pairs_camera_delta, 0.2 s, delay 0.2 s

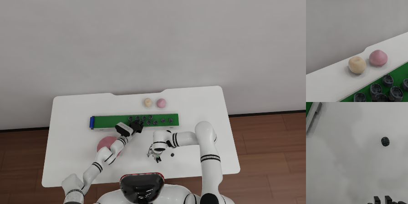R 11 320 1182, -6 44 90, 49 80 -36, 13. L -83 133 1284, 46 -45 76, 84 49 -22, 23. Camera 1296, -1 -40 -92

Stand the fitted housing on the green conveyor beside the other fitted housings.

R: position x=+33 y=-1 z=+10 rotation rx=+2.7 ry=-16.1 rz=-36.3 grip=+1 | L: position x=+3 y=+2 z=+11 rotation rx=-0.2 ry=-0.2 rz=+0.0 grip=+15
